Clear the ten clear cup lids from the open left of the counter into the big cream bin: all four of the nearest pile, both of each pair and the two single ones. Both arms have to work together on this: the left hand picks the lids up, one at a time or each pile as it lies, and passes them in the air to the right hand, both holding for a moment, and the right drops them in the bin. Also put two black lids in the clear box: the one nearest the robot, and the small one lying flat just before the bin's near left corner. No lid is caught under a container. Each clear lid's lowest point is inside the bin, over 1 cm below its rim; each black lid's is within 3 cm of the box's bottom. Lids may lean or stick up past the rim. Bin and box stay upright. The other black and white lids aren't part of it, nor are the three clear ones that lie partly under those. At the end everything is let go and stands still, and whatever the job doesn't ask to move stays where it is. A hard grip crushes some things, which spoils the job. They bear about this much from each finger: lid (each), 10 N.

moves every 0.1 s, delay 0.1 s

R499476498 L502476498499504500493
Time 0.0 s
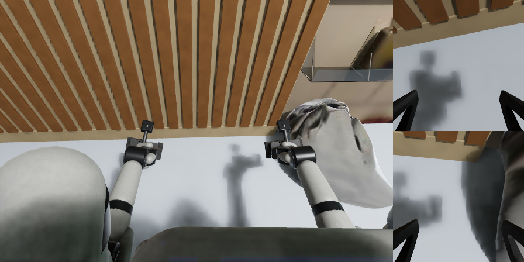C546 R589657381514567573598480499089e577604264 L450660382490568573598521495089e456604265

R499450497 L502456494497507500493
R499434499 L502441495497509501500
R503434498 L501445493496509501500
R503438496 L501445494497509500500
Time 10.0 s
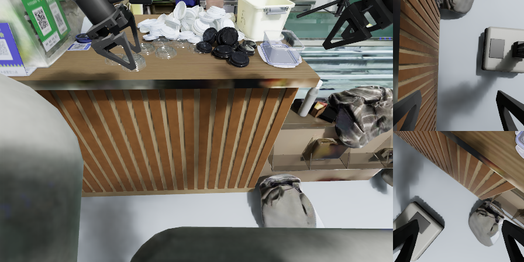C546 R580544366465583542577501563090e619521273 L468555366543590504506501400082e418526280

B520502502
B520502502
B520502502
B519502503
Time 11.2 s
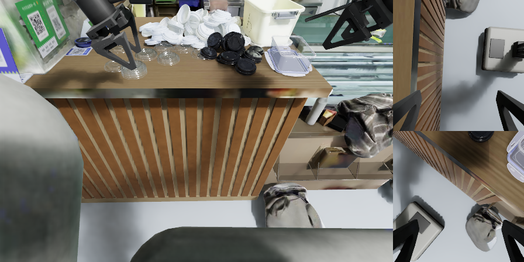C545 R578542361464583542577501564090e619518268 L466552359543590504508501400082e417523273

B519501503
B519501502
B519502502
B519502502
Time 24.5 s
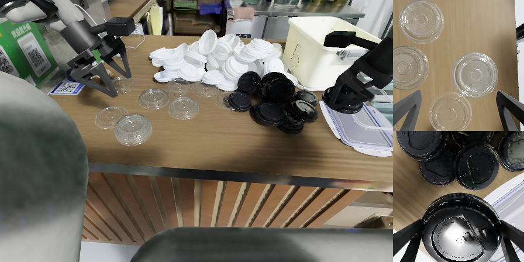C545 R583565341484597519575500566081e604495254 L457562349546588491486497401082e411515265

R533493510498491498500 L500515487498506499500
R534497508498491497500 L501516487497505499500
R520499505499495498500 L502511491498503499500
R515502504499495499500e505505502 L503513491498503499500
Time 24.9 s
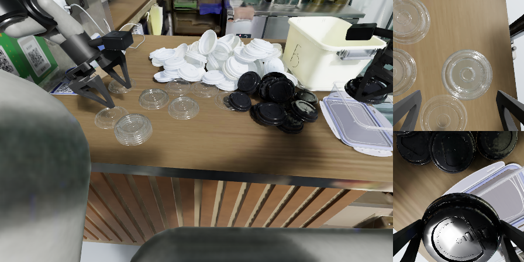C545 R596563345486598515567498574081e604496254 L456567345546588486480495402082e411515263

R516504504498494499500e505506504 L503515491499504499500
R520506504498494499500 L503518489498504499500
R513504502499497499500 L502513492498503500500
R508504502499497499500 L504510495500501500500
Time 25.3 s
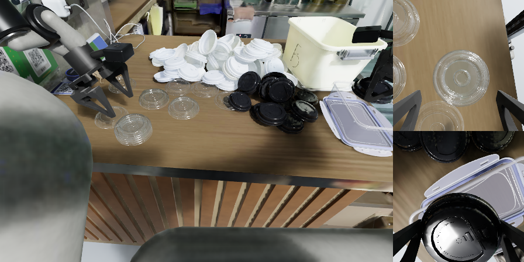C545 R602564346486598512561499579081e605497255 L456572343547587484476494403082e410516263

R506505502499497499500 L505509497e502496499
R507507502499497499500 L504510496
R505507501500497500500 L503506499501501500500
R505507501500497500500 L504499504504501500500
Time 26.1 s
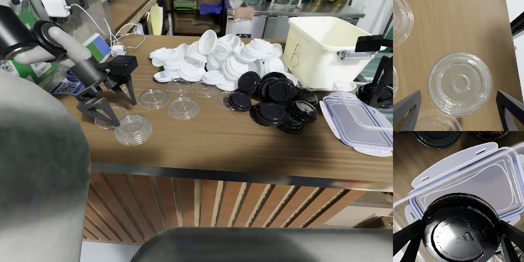C545 R607569347487599509556500583081e606499256 L457577342548587485476496403082e411515262

L503502498
L503502498
L503502498
L502502499
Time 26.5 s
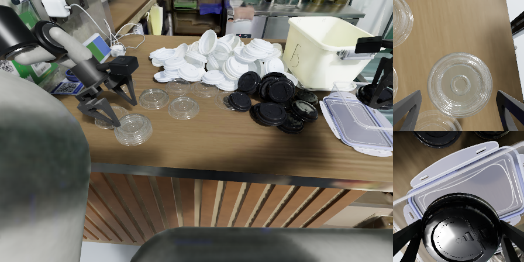C545 R607569347487599509556500583081e606499256 L458577341547587485476496403082e411515262

L501502499
hold
hold
hold
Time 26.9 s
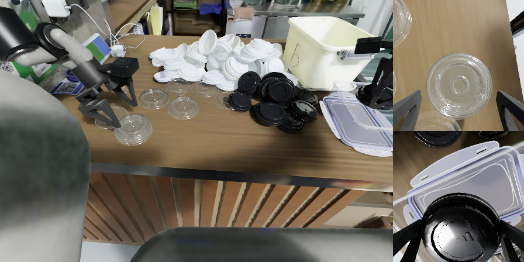C545 R607569347487599509556500583081e606499256 L458577341547587485476496403082e411516262

hold
R500513497
R501524495
R500524495
R499521495
R498516498
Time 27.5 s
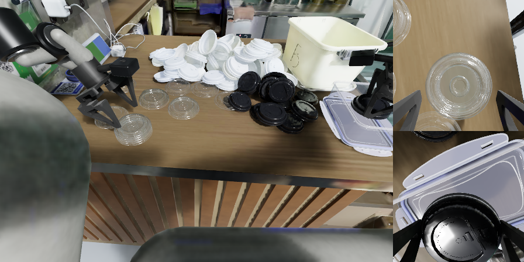C545 R608577346488599509556500583081e607501257 L458577341547587484476496403082e411516262

R497516498
R497516497
R498512498
R497507499
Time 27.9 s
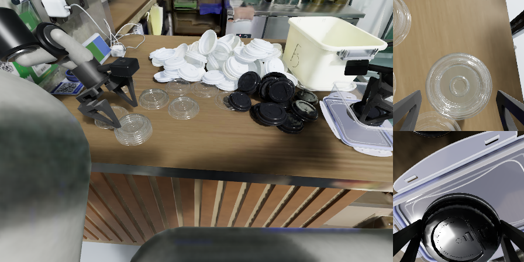C545 R608582346488599509556499583081e608502258 L458577341547587484476496403082e411516262

R497507499
R497508499500499500500
R498509498
R498509498
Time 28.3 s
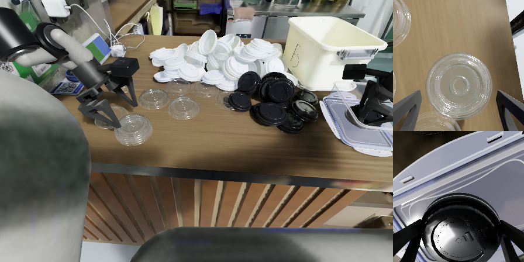C545 R609585346488599509556499583081e608503259 L458577341547587484476496403082e411516262

R498506499
R498503499500500501514
R497501499500500501506
R498500500
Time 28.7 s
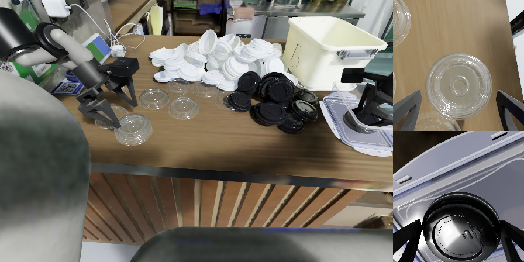C545 R609586346488599509555500583085e608504259 L458577341547587484476496403082e411516262

hold
hold
hold
hold
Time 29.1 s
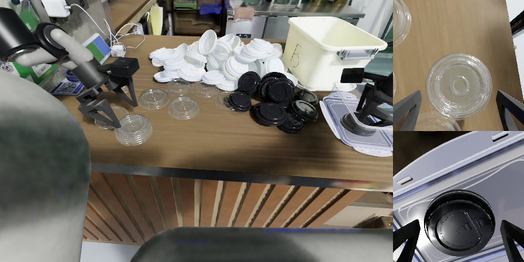C545 R608586346487599509555500583087e608504259 L458577341547587484476496403082e411516262

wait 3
R499491499 L503504498502500499500
R500482499 L506509496
R499470500 L505513495501500500500
R502461501 L503512497
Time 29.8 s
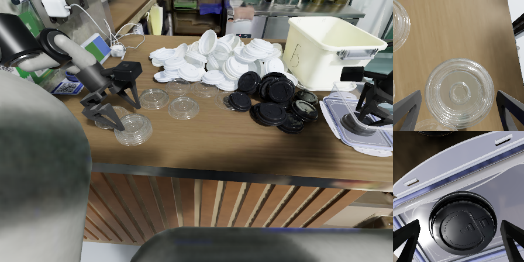C545 R607584345486599507555502584087e608503258 L460580340548586486475498403082e411516262

R502459502 L501510498501500500494
R502461502 L501510498501500500494
R503476501 L499507499501499500491
R503489501 L499503499500499500495
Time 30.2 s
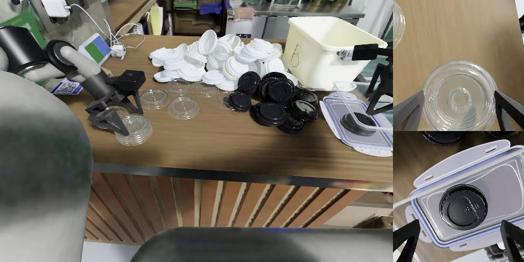C545 R606571345486599508554501584087e607499256 L461583340548587488475501403075e410517262

R503496500 L498503498
R503497500 L498503498
R503497500 L498503498
R503497500 L498503498
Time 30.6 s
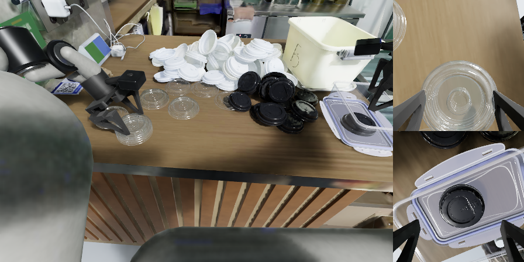C545 R606569346486599509554500584087e606499255 L461583340549587489475501403072e410516262

R501488501 L499496498
R499478502 L499490498
R495471504507494501500 L504480501499500499500
R492469506513489502500 L509471504499501498500
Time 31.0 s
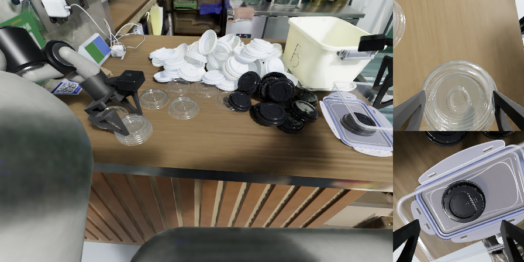C545 R606566345486599508554501584087e606498254 L461583339549586488476500403072e410516261

R490472505516486503500 L516468509499501497500
R488473506516487503500 L520467513500501497500
R483475507516486504462 L524473513500501497500
R480476508516486504462 L524476514500500497500
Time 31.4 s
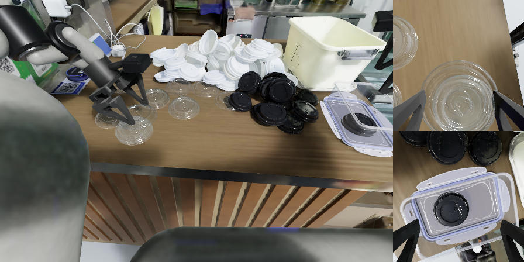C545 R603555348480595525539484591080e607497246 L467575341552584485476498403072e411516264

R478480509515486504476 L526477515500500497500
R476482510515486504500 L526478515500501497500
R474485511516486504500 L527478515500501496500
R474489511516486504500 L527479515500500496500
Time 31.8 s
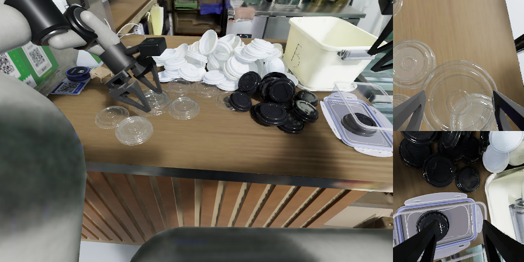C545 R595547352470587540522465591048e608497242 L476569346555582484477497403072e413520270

R473494510514486504500 L528480515500500496500
R472495511514486504500 L528480515500501497500
R471495511515486504500 L528481515499501497500
R472497511515486504500 L528481515500501497500
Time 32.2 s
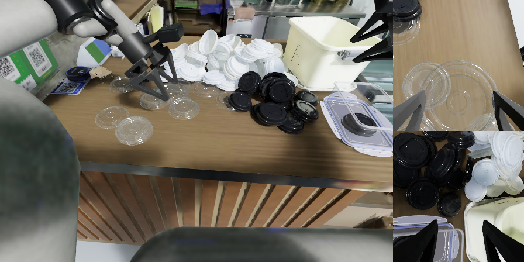C545 R585543357458575551508447584048e608498242 L486565351559579483478496403072e416523278

R472499511514486503500 L529481515500501496500
R471500512514486503500 L529481515500501496500
R472500512515486504500 L528482515500500497500
R474502512515486504500 L528483514500500497500
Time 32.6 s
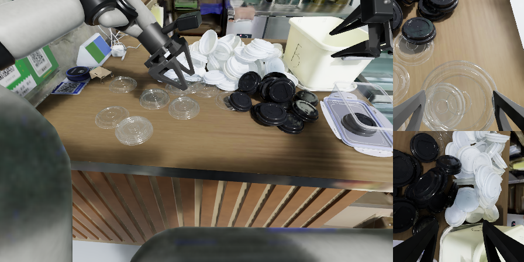C545 R575542362445562556495430571048e609500247 L497562356563576482478495403072e421526286

R474503511514486504500 L529482515500501497500
R472503511514486504500e504516526 L529483515500501497500e521495520
R471503511514485504500e504518527 L529482514500501496500e521494518
R472507509514486504500 L530482514500500496500
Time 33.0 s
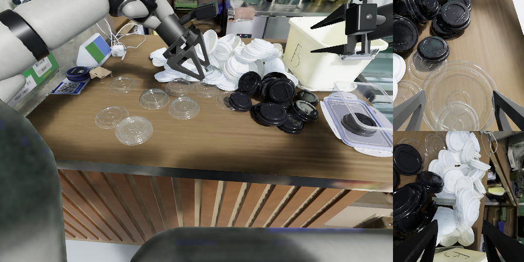C545 R565541367432547557486416552048e610505257 L507559362565573481478494403072e428528294

R471511508513485504500 L530483516500500496500
R472506508514486504500 L530484515500500496500
R471503508514486504500 L530484515500500497500
R471506505513486504500 L528483514500500497500
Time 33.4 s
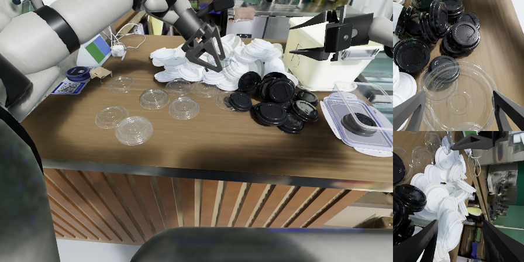C545 R555543371420533551481407530048e610512267 L518556367569570480479493403072e436528300

R481506503507491503500 L519485509
R484505501506492503500 L516486507500501498500
R484502500508492503500 L515487508500500498500
R486503501507493503500 L516487507e515490506
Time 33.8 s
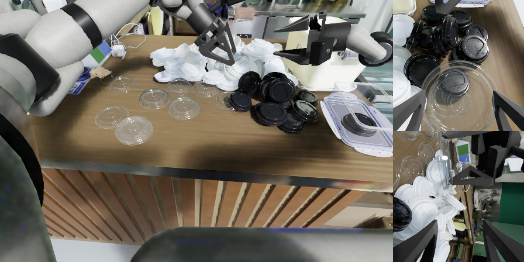C545 R547545373413524544481403515048e609518275 L525555371570568480479493402072e443528304

R485505499505493502500 L515486505500501498500e513488505
R492502500503496502500 L509487504
R497499499e503510502 L508489503
Re504509499 L508491504501500498500
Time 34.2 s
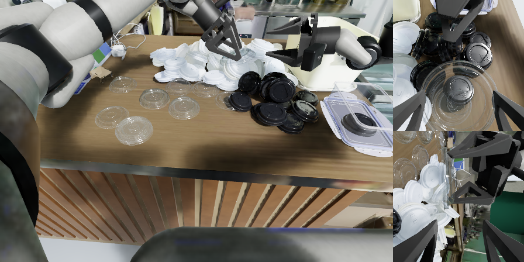C545 R543546374410519540482402507048e608522279 L528553373571567480480492402072e447527306

R497503496 L509490504
R499504497 L510490504501500498500
R498502497 L510490505
R499500498 L507489505501500498500
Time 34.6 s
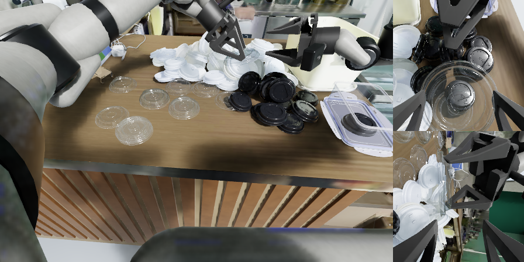C545 R543546374410518540483402507048e608524279 L531553374572566479479491403072e449527307

R499499498 L504488503
R499499499 L502489502e503490499
L502490501e503490499
L502491501
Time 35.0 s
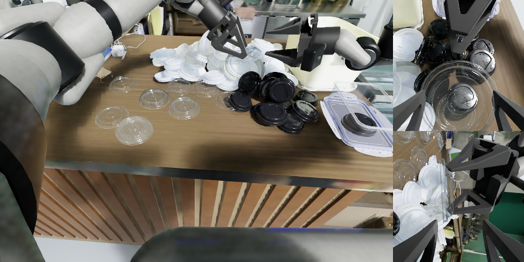C545 R543546374410518539483402507048e608524279 L532552375573565479479492402072e450526307

L501493501
L501496501
L501497500
L501498500
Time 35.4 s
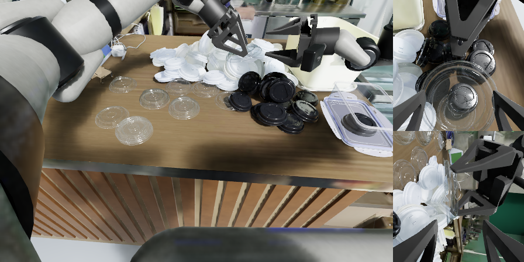C545 R543546373410519539483402507048e608524279 L532551375573565479479492402072e451525307

hold
hold
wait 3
R489503501
R480507502
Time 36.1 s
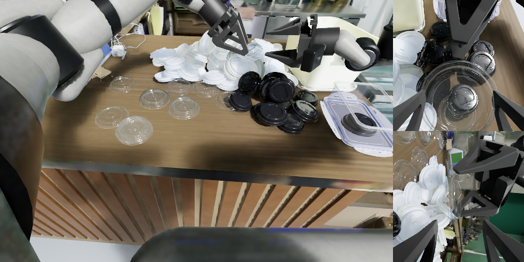C545 R543546373410519539483402507048e608524279 L532550375573565480479493402072e451525307

R478509503
R486509501
R490507503
R491505506
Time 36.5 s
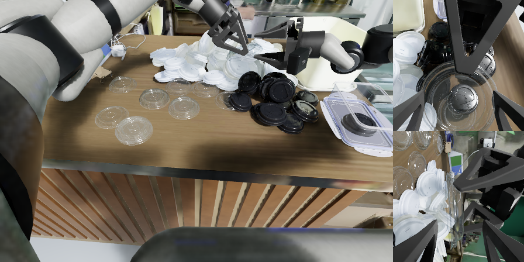C545 R536548374410518539483402507048e608526281 L532550375573565480479493402072e451525307

R489506505e499511505
R491506504e499511504
R494505504
R494503505
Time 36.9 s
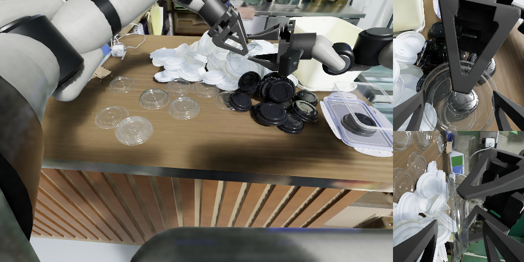C545 R533550375410518539483402507048e607529282 L532550375573565480479493402072e451525307

R493502505
R495502505
R498502504500501499482
R500502504500501499482
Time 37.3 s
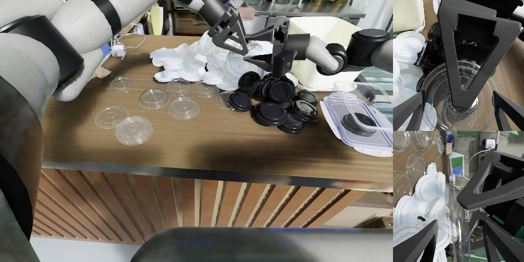C545 R530550376409518538483402507044e606530283 L532550375573565480479493402072e451525307

R500501504500501499475
R501501504500501499487
R502500504500502500487
R503500504
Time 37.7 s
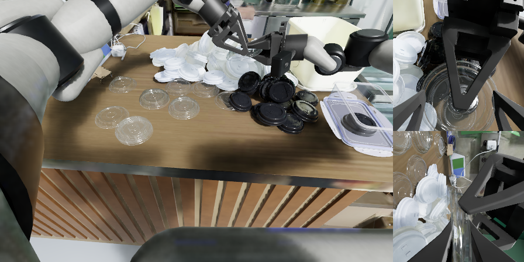C545 R529551376409519537483402508013e606530284 L532550375573565480479493402072e451525307

R503500504
R502500503
R502500503
R502500502
